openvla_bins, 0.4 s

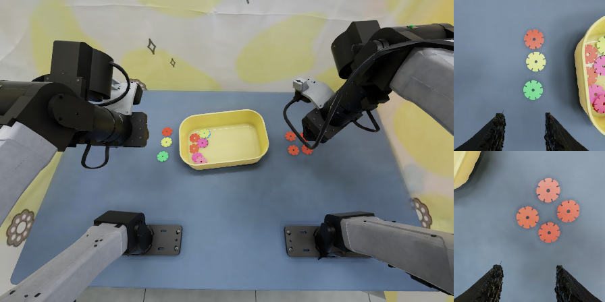R 210 -47 476, -6 31 95, 80 -56 24, 41. L -206 -39 458, 1 3 100, 100 0 -1, 32. Camera 538, -2 -44 -90

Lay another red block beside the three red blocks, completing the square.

129 129 130 127 131 129 110 128 128 128 128 128 128 88
